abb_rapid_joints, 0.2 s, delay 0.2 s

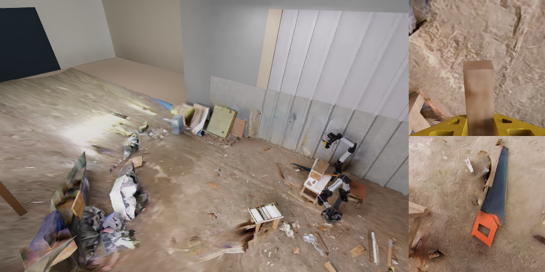R joints -13 78 98 -84 -6 -11, 275 -314 305, 46 -1 -89, -2 -100 0, 94. L joints 42 118 65 -34 0 -93, 262 499 -46, 4 3 -100, 70 71 5, 15. Camera 1019 2453 2089, 32 -75 -58, -92 -39 0
T_ROB_R: MoveAbsJ [-13.2,77.6,98.1,-83.7,-5.5,-11.1], vmax, fine, tool0;
T_ROB_R: g_MoveTo 94.3;
T_ROB_L: MoveAbsJ [42.0,118.3,65.4,-34.4,0.1,-93.2], vmax, fine, tool0;
T_ROB_L: g_MoveTo 14.6;

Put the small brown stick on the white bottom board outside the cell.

T_ROB_R: g_MoveTo 94.4;
T_ROB_L: MoveAbsJ [32.0,105.9,70.6,-54.6,0.0,-80.5], vmax, fine, tool0;
T_ROB_L: g_MoveTo 0.0;
